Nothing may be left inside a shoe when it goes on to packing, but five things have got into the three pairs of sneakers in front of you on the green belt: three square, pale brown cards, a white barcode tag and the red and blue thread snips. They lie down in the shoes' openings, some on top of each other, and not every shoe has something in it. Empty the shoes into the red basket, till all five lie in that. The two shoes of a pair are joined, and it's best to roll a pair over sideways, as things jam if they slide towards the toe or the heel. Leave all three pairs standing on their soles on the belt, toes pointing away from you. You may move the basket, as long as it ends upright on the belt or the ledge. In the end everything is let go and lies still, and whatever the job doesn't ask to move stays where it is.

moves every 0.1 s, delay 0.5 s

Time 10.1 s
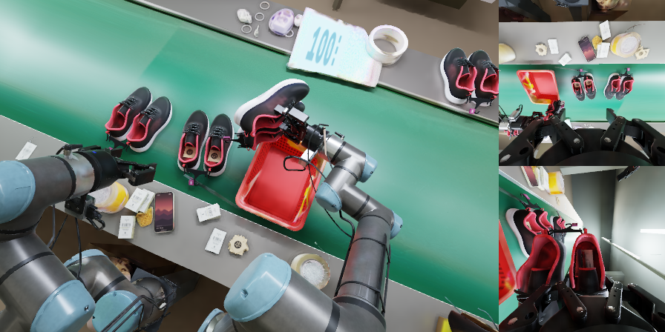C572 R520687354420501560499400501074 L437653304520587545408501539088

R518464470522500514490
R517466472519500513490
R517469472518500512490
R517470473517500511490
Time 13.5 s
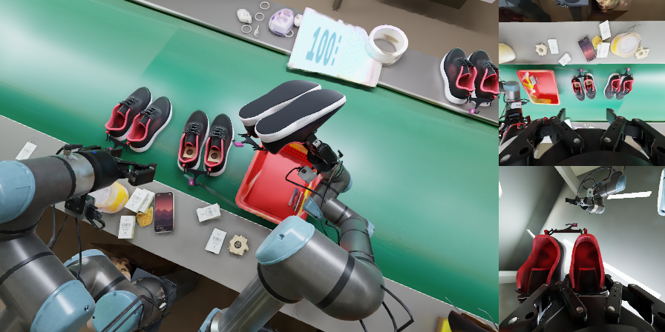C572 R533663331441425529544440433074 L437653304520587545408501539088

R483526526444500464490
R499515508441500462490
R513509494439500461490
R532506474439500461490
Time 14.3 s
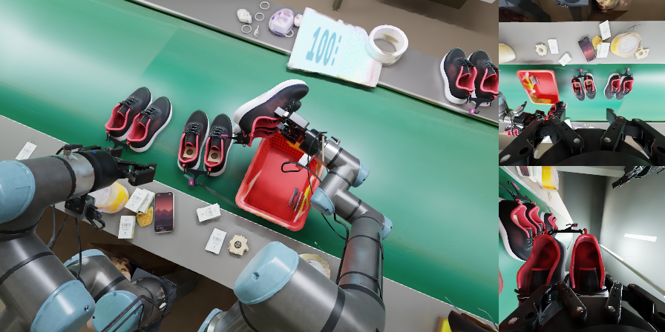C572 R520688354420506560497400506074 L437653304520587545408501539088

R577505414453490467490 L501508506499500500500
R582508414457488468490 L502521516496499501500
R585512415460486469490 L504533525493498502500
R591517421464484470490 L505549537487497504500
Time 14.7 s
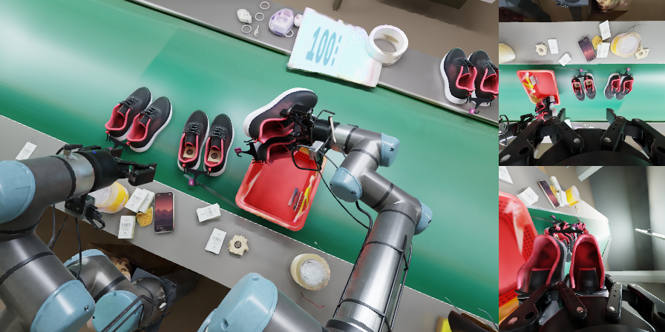C572 R531690345431557543467421551073 L437653304520587545408501539088

R595522427468482471490 L506562547483495505500
R595534443475478476490 L507574555477494507500
R594545458481475480490 L508579561473493508500
R581566475488475486490 L508584564470492509500
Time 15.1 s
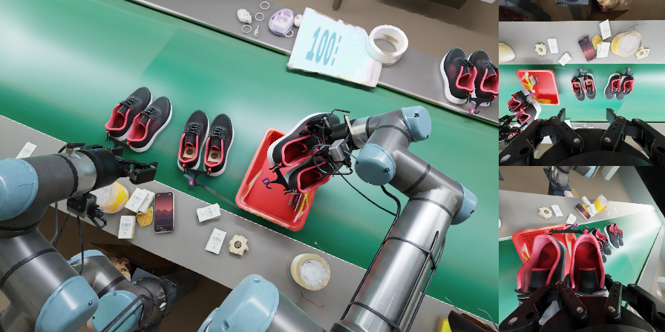C572 R547692328446583515447453570073 L437655306520587545408502538088

R568583488493477491490 L508586565468491510500
R547597496496483495490 L508587565467491510500
R529608498498489498490 L508588565466491510500
R515601499498494499490 L507590563467491510500
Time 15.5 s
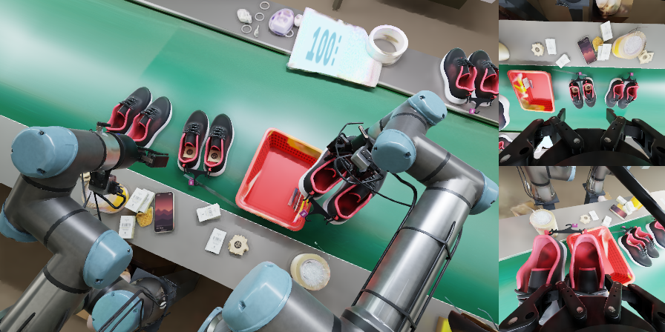C572 R569698310468593484429487569073 L439669316515593533406502535088

R507591499 L507592561467491509500
R503572499 L507594555470492508500
R501557499 L506596549473493508500
R500540499 L505589538479494506500
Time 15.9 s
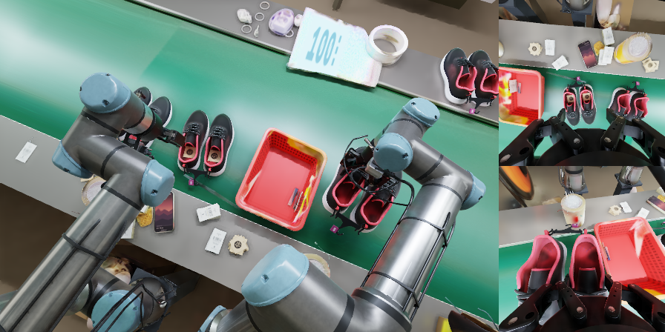C572 R587720306481594472416499554073 L441691334504600505404503527088

R500529499 L503582529485496505500
R500518499 L502565519491497503500
R500512499 L501550511495498502500
R500507499 L500532506
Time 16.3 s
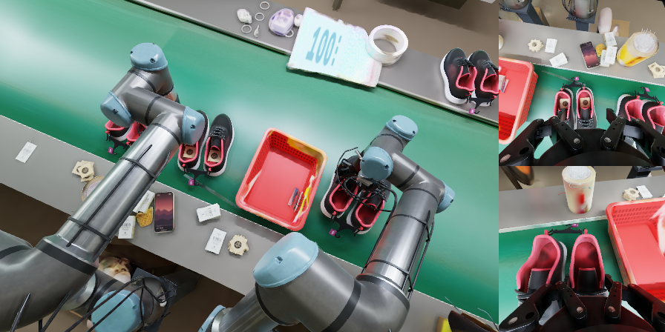C572 R589739306482594471415500552073 L443710346498598482402502520088

R500503500 L500519503
R500502500 L500511501
L500506500
L500503500
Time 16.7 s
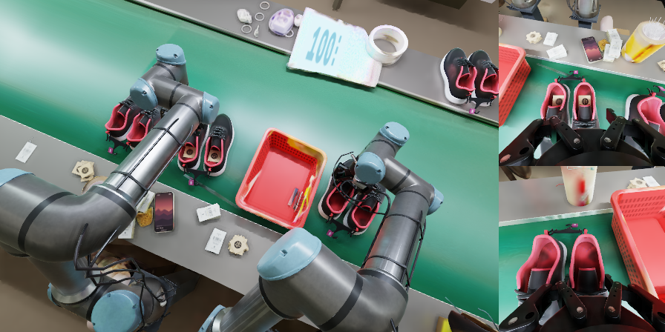C572 R589748306482594470415500552073 L444731354495594467401500516088

hold
hold
hold
hold
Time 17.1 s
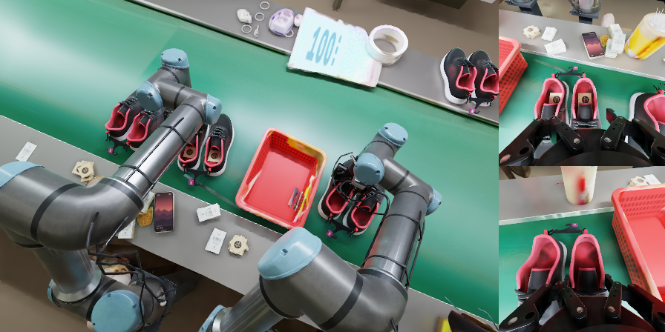C572 R589748306482594470415500552073 L444736355495594467401500515088

hold
hold
hold
hold
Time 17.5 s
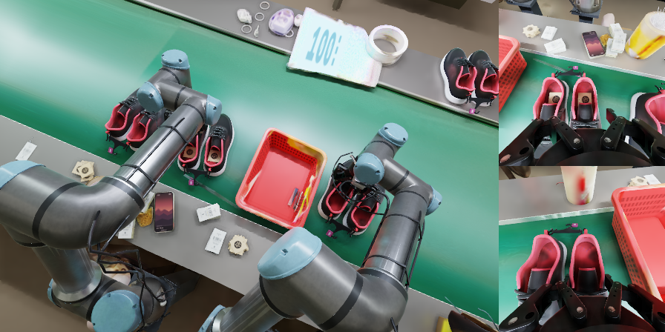C572 R589748306482594470415500552073 L444736355495594466401500515088

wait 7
R500501499500500500515 L500505501
R500501499500500500515 L501509502
R500501499500500500515 L501518503
R500501500500500500515 L501528503
R500501499500500500514 L501534501
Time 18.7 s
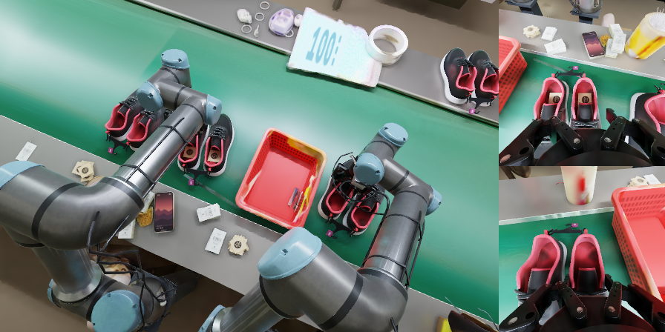C572 R589748306482594470415500552073 L444736355495594466401500515088

L500537500
R500498500 L500533500
R500496500 L499529499
R500488500 L499521499
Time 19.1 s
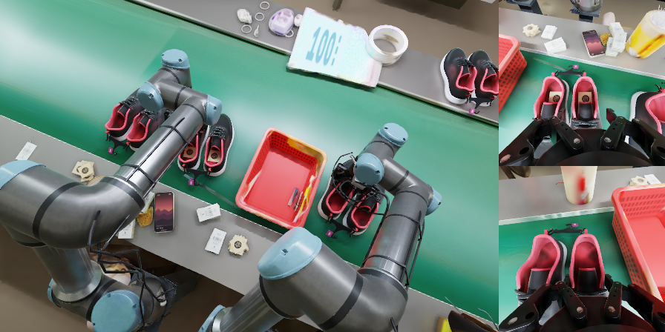C572 R589748306482594471415500552088 L444738356495594467401500515088

R500480500 L499516498
R501459501 L499510498
R501441501 L499507498
R501420499504499498500 L499505499499500500460
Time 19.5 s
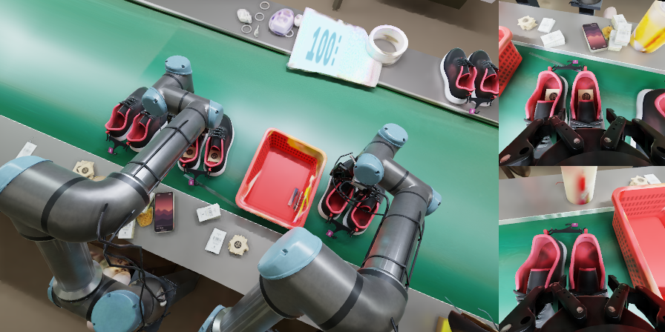C572 R589748306482594471415500552088 L444745357495594467401500515088

R500406498509497496500 L499504499499500500460
R499398490516495493500 L499503499499500500460
R498394483521493491500 L500502499
R495398469526491489500 L500501499500500500460
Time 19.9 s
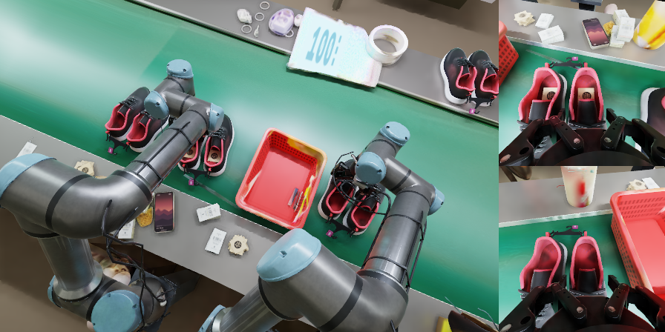C572 R589743306482594470415500552088 L444748357495594467401500515088

R494402458529490487500 L501501499500500500460
R491411444532489486500 L501501499500500500460
R489420434534488485500 L501501499500500500460
R487429424534488484500
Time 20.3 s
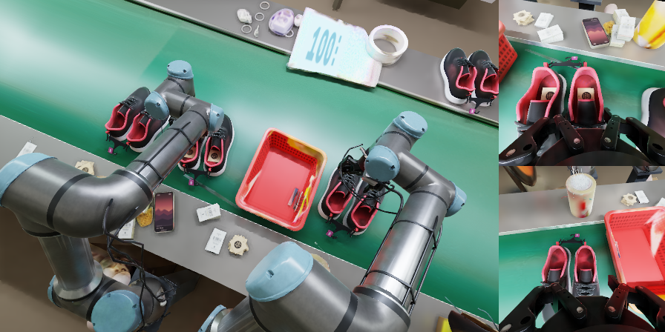C572 R589724306485596476413499550088 L444749356495594466401500515075

R486436417534488484500
R485442414532489485500
R484446413530490486500
R485453421525492488500
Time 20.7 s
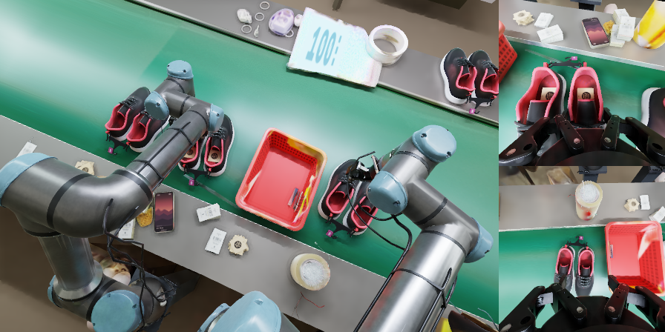C572 R588700296495600499410496543088 L444749356495594466401500515075

R487458429521493490500
R489468446515495493500
R492476459510496495500
R494485474506498497500
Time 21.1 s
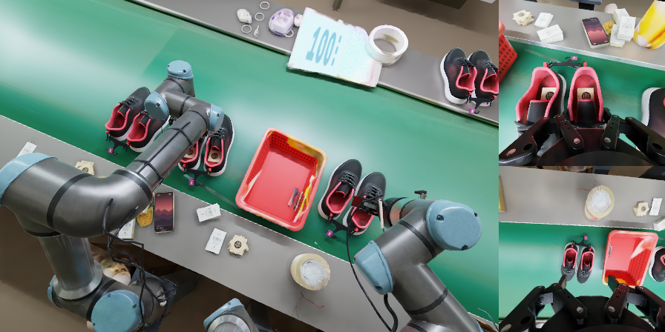C572 R586684277506596527406496533088 L444749356495594466401500515075

R496491485503499498500
R498495492
R498497496
R499499498
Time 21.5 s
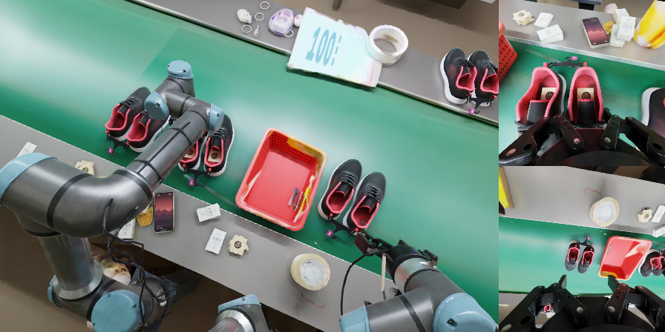C572 R583673259511589545404499526088 L444749356495594466401500515075

hold
hold
hold
hold
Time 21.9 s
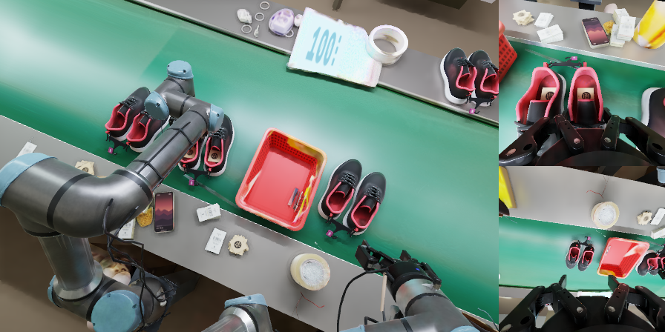C572 R582670254513587548403500525088 L444749356495594466401500515075

hold
L501498499
L501495499
L501485499
L500476499
L500452499
L501428502
L503413501501499500490
L504404499
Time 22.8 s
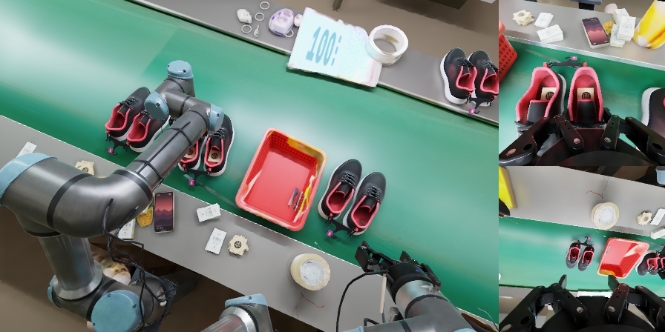C572 R582670254513587548403500525088 L444749356495594466401500515075

L518407492501487500490
L533413486501476500490
L549425481501461500490
L562435479501451500490
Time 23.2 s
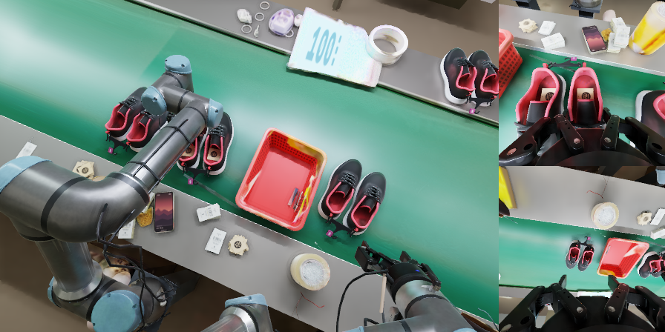C572 R582670254512587548403500525088 L444738356495594465401500515074

L568445480500442501490
L571452482499438502490
L568459482497434504490
L565464482495433506490
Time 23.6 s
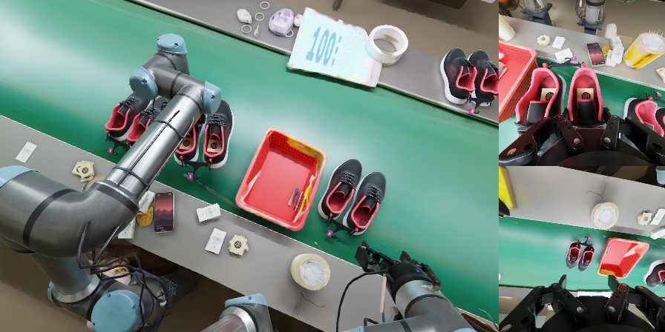C572 R582670254513587548403500525088 L447720354497594465400499506074

L559468476492433509490
L555471471488433510490
L554474462483435511490
L554476454478436510490
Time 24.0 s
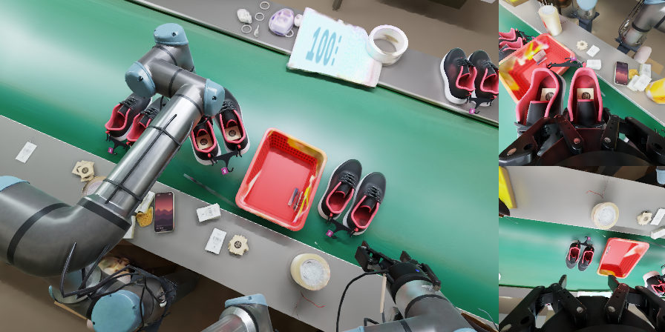C572 R582670254513587548403500525088 L463706350511594468408498462074

L559478447473440508490
L563480442469442506490
L569482441467447502490
L574483441465451499490
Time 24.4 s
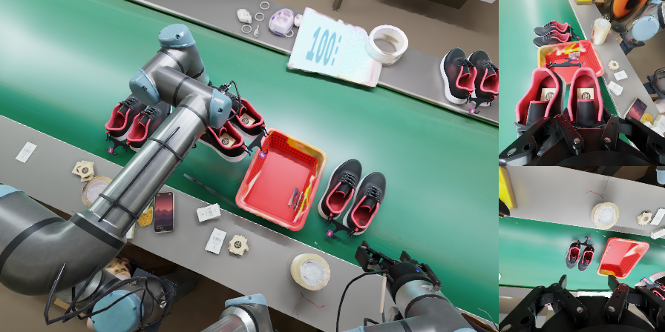C572 R582670254513587548403500525088 L477699345522593471442489419074

L571485447468459497490
L566487453470466495490
L553489464477475495490
L540491473482482495490
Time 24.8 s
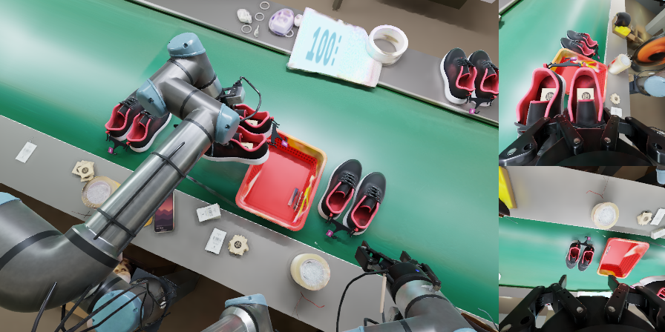C572 R582670254513587548403500525088 L491695333532589466491467406074

L526493483489489496490
L515494489493494497490
L508495494497497498490
L504496497
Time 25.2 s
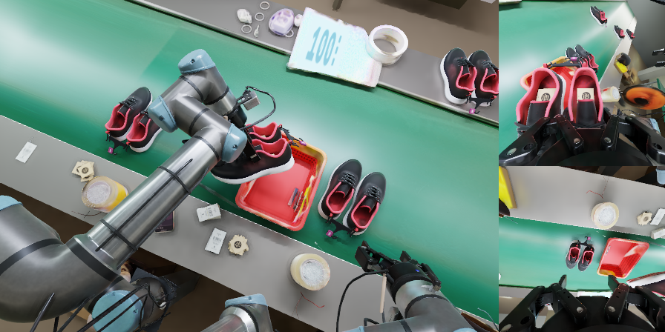C572 R582670254513587548403500525088 L508692320547577458522443421074

L502496498
L502496499
L501496499
L501497499
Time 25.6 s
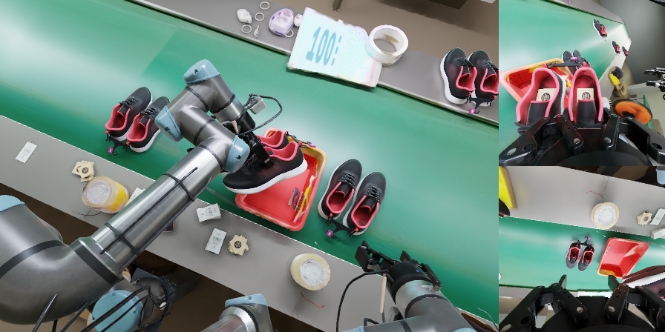C572 R582670254513587548403500525088 L516691315555570455529433431074

hold
hold
hold
hold
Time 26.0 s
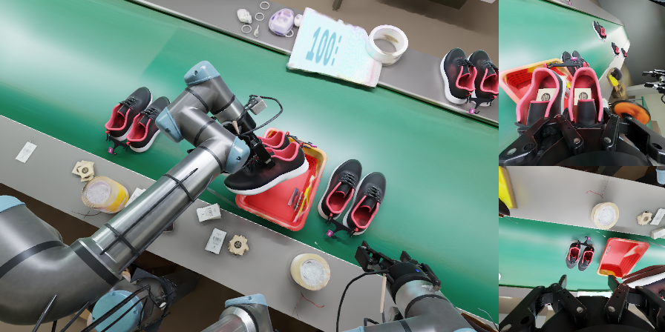C572 R582670254513587548403500525088 L517691315556570455529433432074

hold
L504501498498498499490
L509500495495497499490
L522499485489493495490
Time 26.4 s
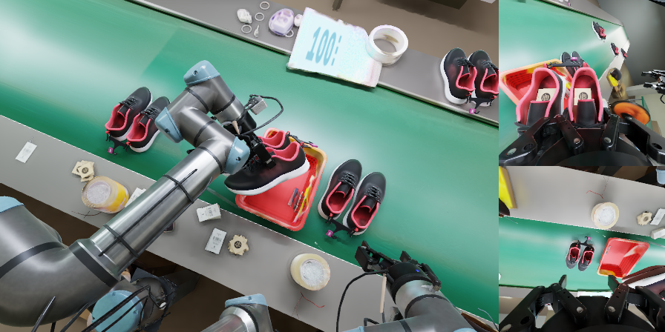C572 R582670254513587548403500525088 L517690315556570455529433432074

L534498477483490493490
L545499458473491488490
L552498443465493483490
L549497432455498478490
L543496427449501475490
L530495441443503472490
L518494458440503471490
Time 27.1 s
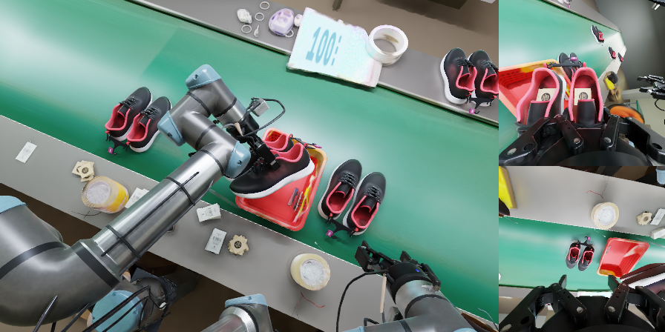C572 R582670254513587548403500525088 L523689311562563452530425440074

L504494485439502470490
L494494507439501470490
L485494523445501473490
L480494533451501476490
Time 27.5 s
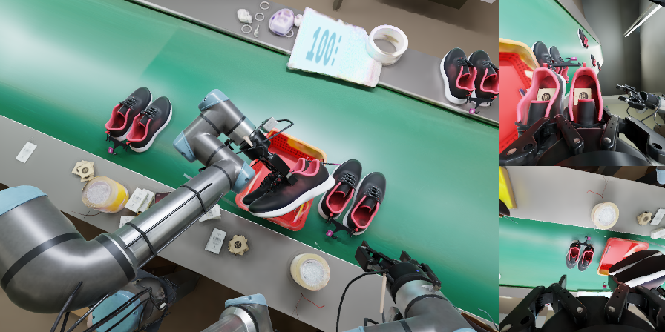C572 R582670254513587548403500525088 L535689295572529437514405473074

L479491536460500480490
L480487537466500484490
L482483535472500487490
L484480533476500489490
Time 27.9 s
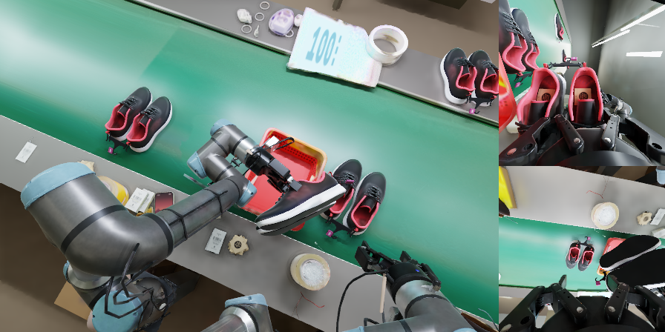C572 R582670254513587548403500525088 L537687290572483433492402516074

L485477531479500490490
L485476530481500491490
L485475531482500491490
L485475531482500491490
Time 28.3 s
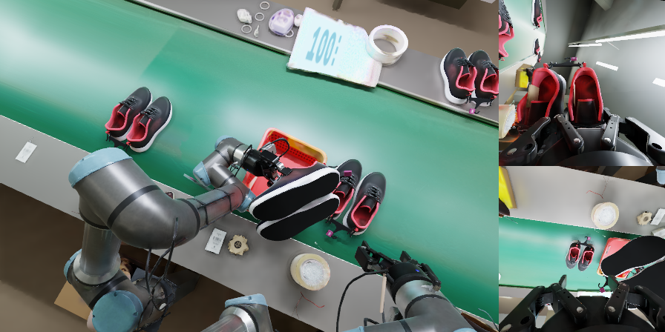C572 R582670254513587548403500525088 L533684298566448445476417549074

L485476532482500491490
L485477532483500492490
L486480530484500493490
L488483527486500493490
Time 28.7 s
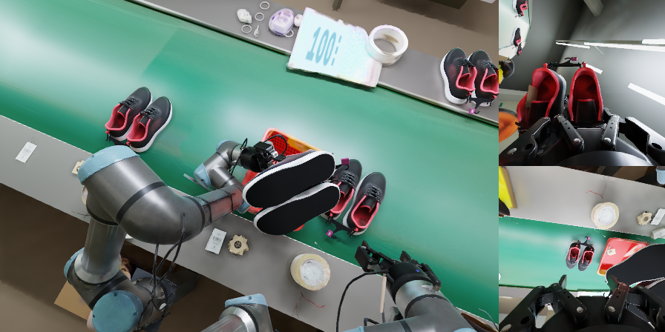C572 R582670254513587548403500525088 L529679306560434456469429564074

L490486521489500495490
L492489516492500496490
L495493510495500497490
L497495506497500498490
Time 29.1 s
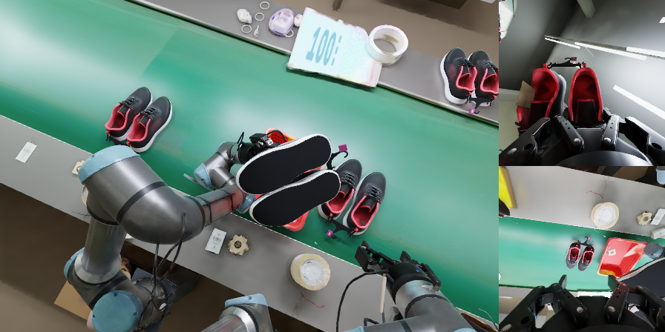C572 R582670254513587548403500525088 L525672314554423468464443574074

L498497504
L499498502
hold
hold
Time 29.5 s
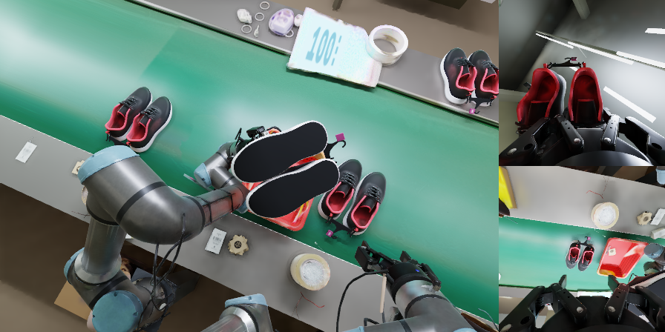C572 R582670254513587548403500525088 L522669319551418475461452579074

hold
L503502496502500501490
L505504491505500502490
L511514478512500506490
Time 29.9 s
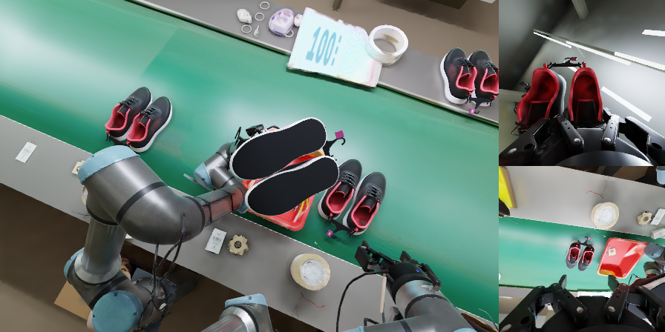C572 R582670254513587548403500525088 L522669319550417476461453579074

L517523467518500509490
L524539452527500514490
L529552441535500517490
L532553434544500522490
L534549431551500525490
L530536438557500528490
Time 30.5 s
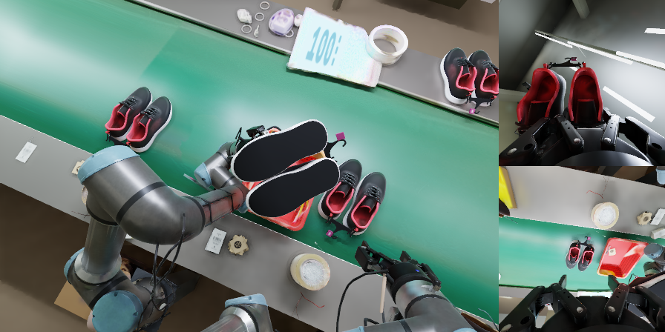C572 R582670254513587548403500525088 L523670316552420471462448577074

L525526447562500530490
L514519469564499531490
L505513490565498532490
L490510522564497532490
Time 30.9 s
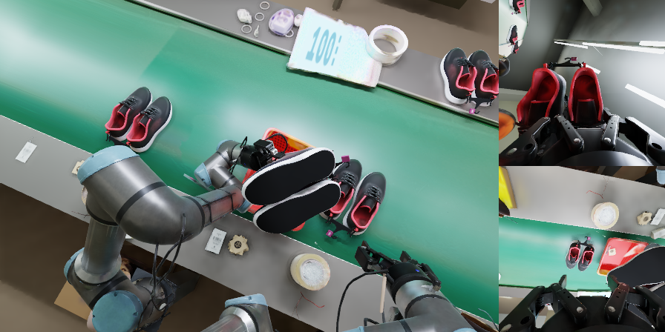C572 R582670254513587548403500525088 L530679304562437453471426561074

L477508548562496532490
L458506566559499530490
L443505577556502528490
L426505577553511524490
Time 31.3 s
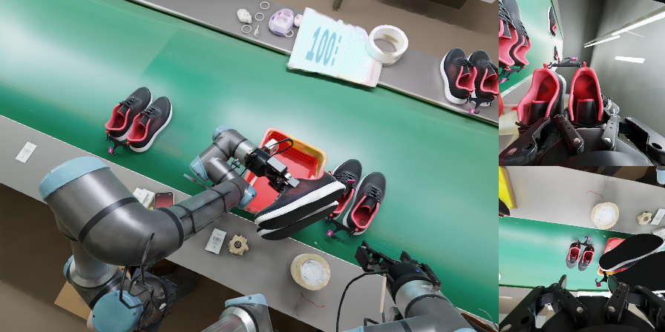C572 R582670254513587548403500525088 L537686290572483432492402517073

L414505573550520521490
L407507568546529517490
L404508564544537514490
L407509563541544509490
